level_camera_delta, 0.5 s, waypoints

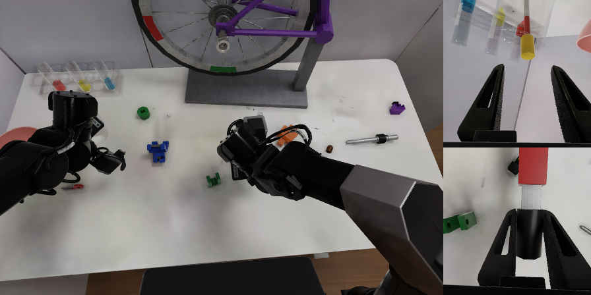R 69 606 245, -6 86 50, 99 0 12, 23. L -325 541 305, -41 64 65, -72 22 -66, 47. Camera 696, 0 91 42, 100 0 0

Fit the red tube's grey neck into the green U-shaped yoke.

R414508451500486500477 L500500500500500500501
